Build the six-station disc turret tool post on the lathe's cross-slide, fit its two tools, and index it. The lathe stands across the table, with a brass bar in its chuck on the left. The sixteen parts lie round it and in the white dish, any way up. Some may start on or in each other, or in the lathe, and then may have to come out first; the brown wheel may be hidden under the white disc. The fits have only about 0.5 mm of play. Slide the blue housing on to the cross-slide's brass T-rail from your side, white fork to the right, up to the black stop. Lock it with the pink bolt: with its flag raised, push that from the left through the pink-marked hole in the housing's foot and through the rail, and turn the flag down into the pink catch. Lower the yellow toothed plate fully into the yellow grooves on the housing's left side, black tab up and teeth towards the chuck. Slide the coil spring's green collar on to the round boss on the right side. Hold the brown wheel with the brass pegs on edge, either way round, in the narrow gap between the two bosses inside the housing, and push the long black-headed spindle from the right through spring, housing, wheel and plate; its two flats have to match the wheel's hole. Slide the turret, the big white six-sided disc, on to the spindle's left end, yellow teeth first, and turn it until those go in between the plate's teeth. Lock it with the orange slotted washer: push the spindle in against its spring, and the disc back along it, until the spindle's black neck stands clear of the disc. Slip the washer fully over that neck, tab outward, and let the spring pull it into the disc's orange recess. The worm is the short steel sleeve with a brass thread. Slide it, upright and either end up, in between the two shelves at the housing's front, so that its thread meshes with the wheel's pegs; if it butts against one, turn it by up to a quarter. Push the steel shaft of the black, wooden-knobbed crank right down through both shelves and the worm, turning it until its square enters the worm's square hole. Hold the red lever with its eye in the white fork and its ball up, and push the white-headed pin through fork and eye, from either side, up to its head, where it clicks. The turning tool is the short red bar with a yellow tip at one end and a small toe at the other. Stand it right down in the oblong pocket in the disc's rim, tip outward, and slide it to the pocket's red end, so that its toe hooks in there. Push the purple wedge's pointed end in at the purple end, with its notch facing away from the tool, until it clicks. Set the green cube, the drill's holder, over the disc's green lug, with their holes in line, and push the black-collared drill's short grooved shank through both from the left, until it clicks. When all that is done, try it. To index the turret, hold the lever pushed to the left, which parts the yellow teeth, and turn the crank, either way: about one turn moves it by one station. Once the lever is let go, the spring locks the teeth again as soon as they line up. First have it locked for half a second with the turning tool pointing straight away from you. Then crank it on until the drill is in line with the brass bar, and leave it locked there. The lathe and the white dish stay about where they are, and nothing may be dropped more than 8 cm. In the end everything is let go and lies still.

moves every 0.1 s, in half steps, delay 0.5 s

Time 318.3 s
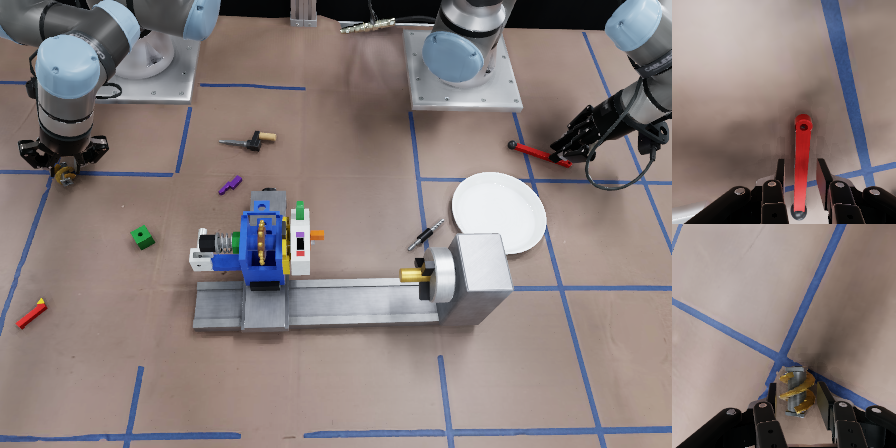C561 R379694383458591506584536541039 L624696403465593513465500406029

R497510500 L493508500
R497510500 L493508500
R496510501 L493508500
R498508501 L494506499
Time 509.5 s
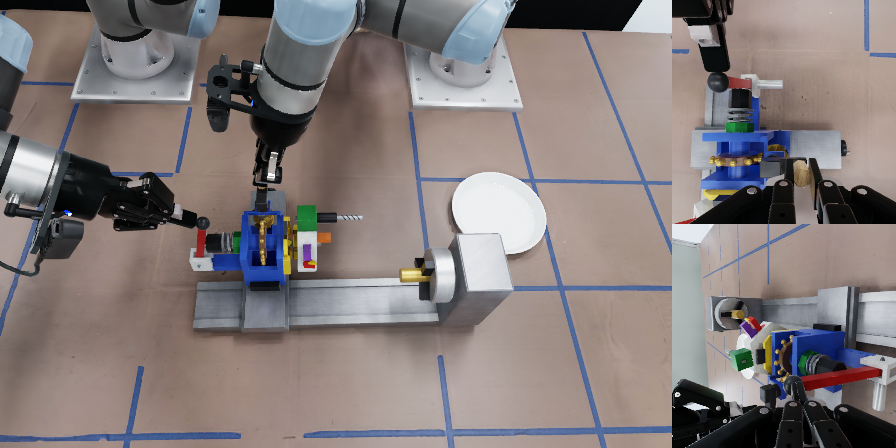C561 R457650332582558503443582497000 L479651351474596498496501600015

R476498498 L517502492
R476498498 L515502491
R479498499 L515502491
R480498497 L514502492
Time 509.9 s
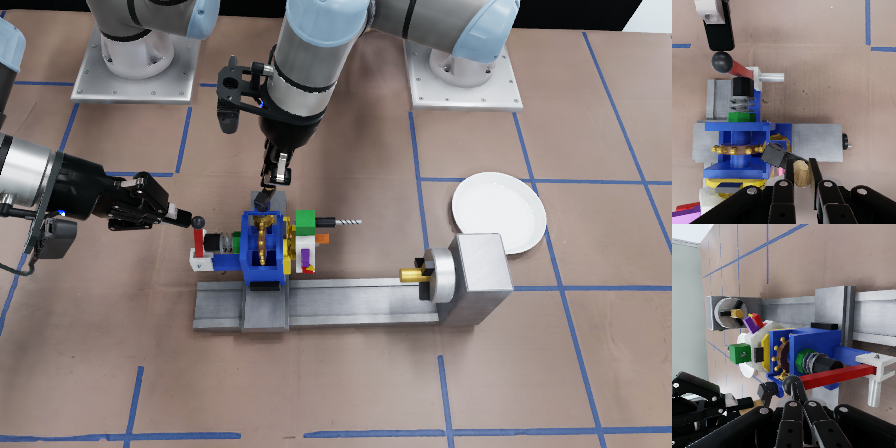C561 R454650332582557504443582498000 L481651351474596498496501600015

R482500499 L511502491
R483500498 L511502491
R483500498 L508502491
R486500498 L508502491
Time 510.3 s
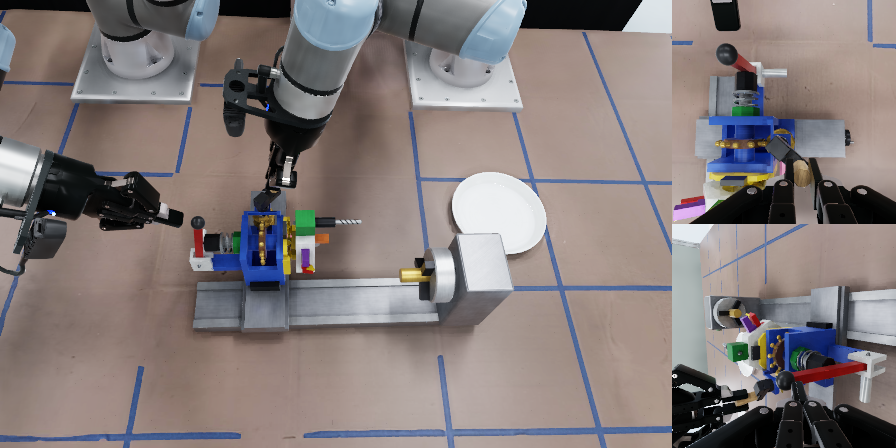C561 R452650332582557504443582498000 L483651350473596498496501600015

R488500497 L507502492
R489500499 L508502494
R490500497 L506502495
R492500499 L505502494
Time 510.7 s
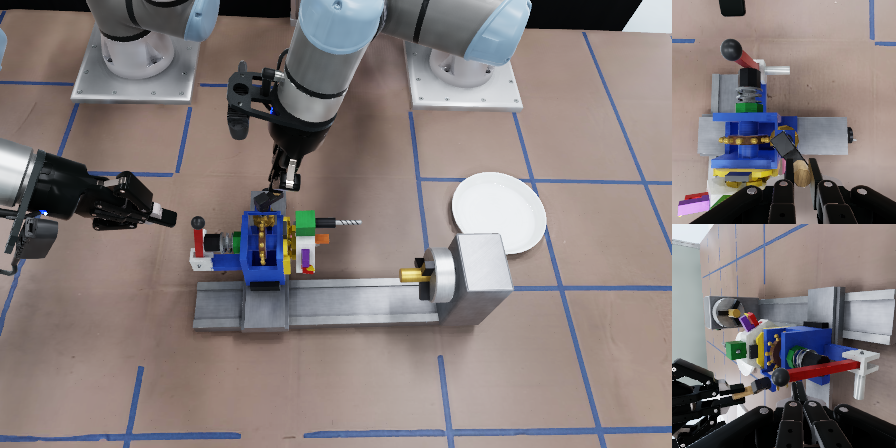C561 R449649332582557504443582498000 L484651349473596498496501600015

R492500499 L505502494
R492500499 L505502494
R492502499 L505502494
R490502497 L505502494
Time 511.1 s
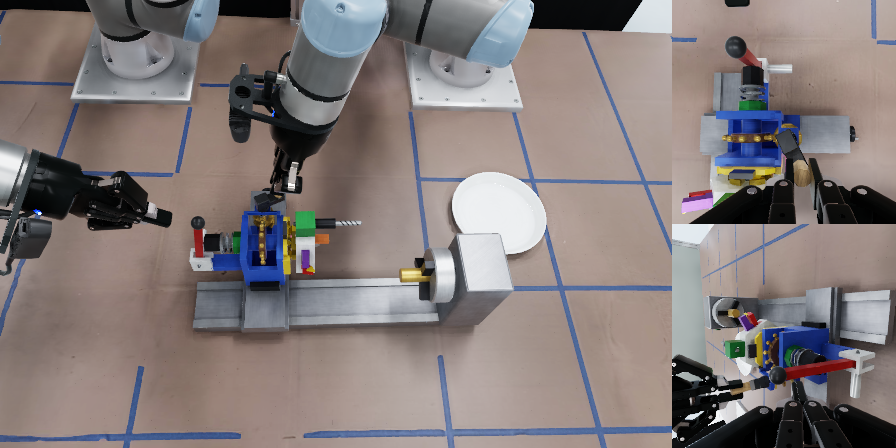C561 R448649332582557503443582497000 L484651348473596498496501600015

R490502497 L505502494
R490502497 L505502494
R492500499 L505502494
R492500499 L505502494
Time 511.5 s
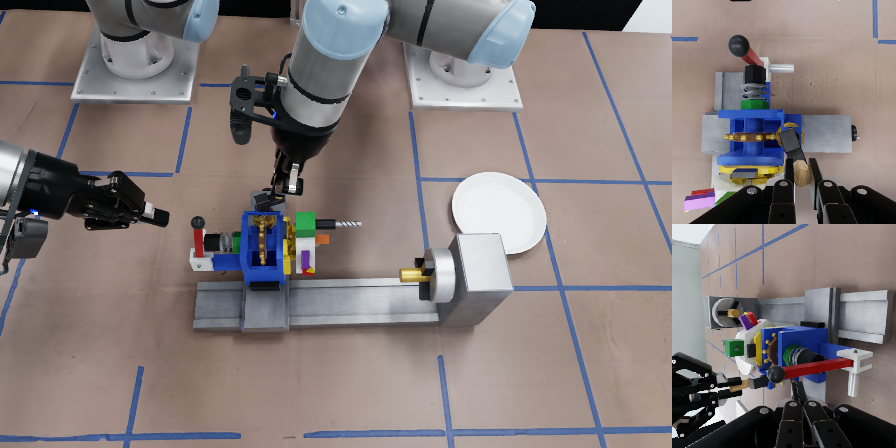C561 R447649332582557504443582497000 L485651347473596498496501600015

R493500500 L504502495
R494500499 L505500496
R496500498 L503502498
hold
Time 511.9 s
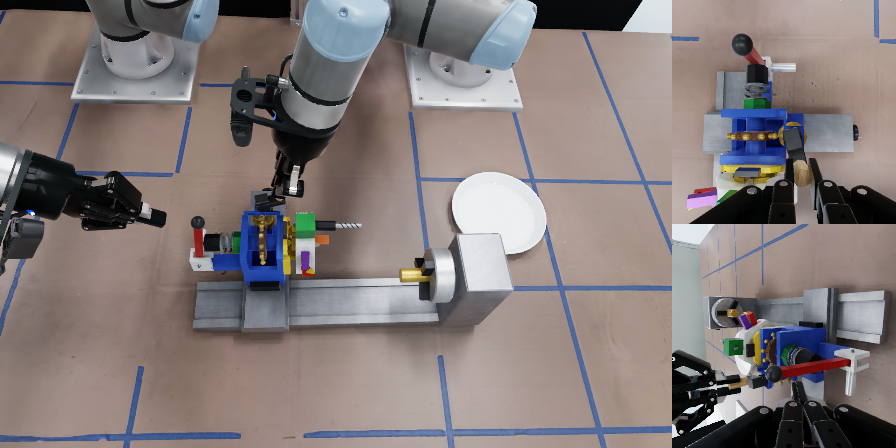C561 R446649332582557503443582497000 L485651346473596498496501600015

hold
hold
hold
hold
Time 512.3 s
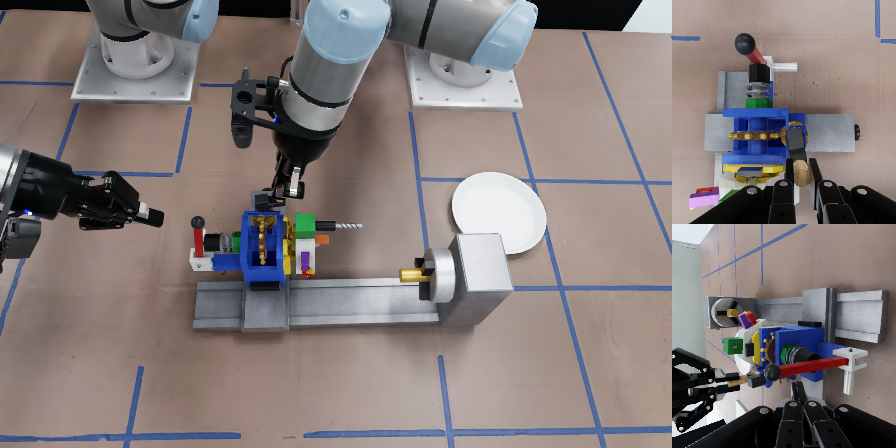C561 R445649332582557504443582498000 L485651346473596498496501600015

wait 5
L504502492
L506502485
L506502478
L505502474
L501502472
L497502470
L492502470
L488502471
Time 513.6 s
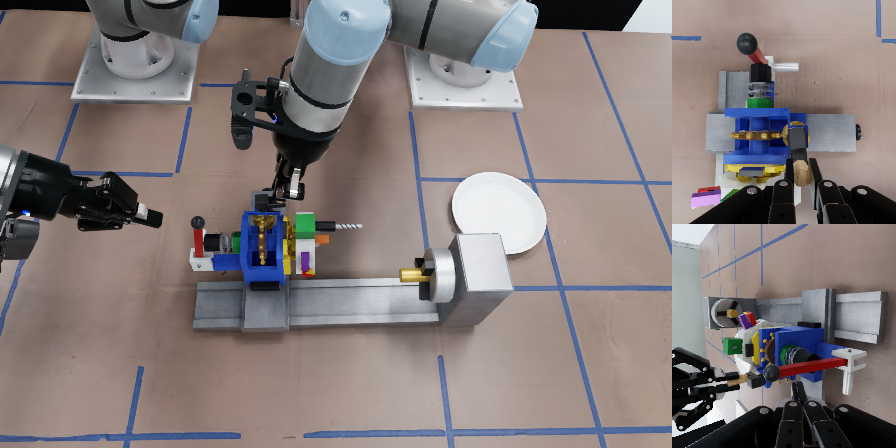C561 R445649332582557504443582498000 L485651345473596498496501600015

L485502474
L483502478
L487502483
L486502485
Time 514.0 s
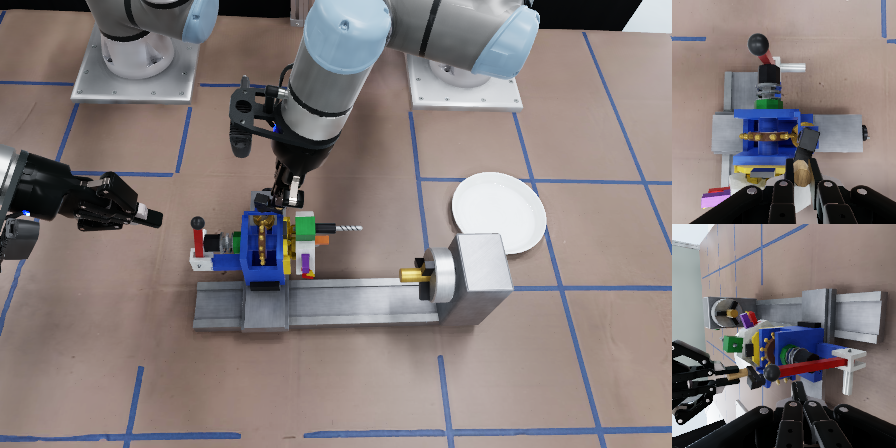C561 R445649332582557504443582498000 L485651342473596498496501600015

L486502488
L485502491
L484502492
L484502495
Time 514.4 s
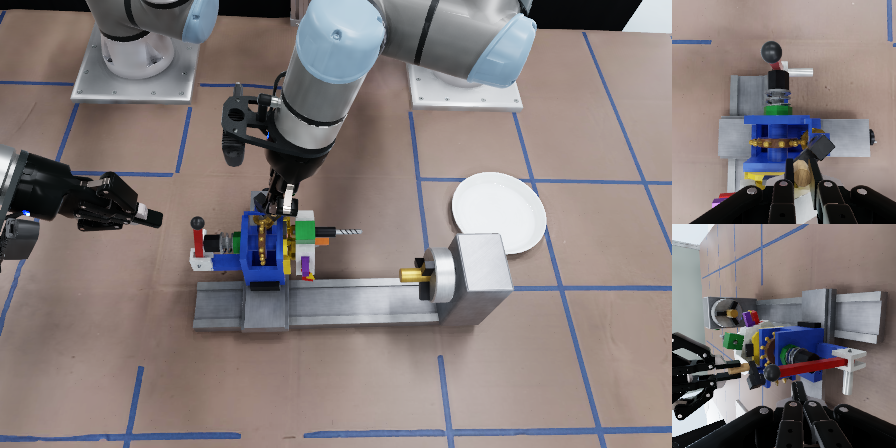C561 R445649332582557504443582498000 L483651339473596499496500600015

L485502497
L485502497
L486502498
L487502500
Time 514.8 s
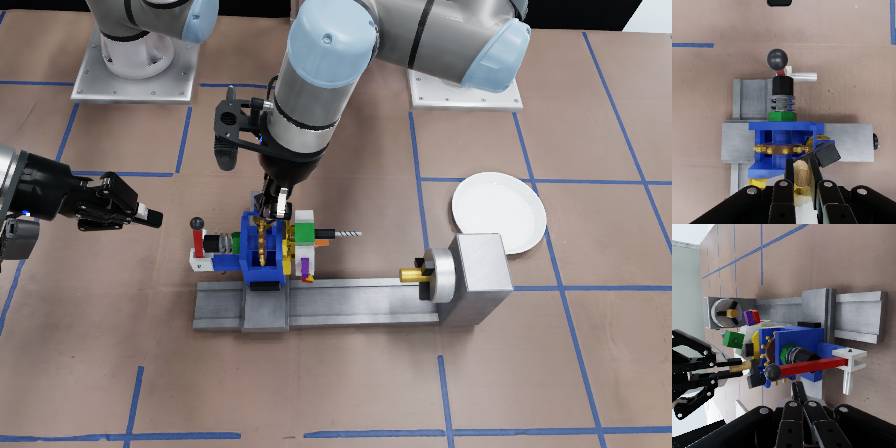C561 R445649332582557504443582498000 L481651338473596499496501600015

L488502501
L488502501
L490502503
L490502503
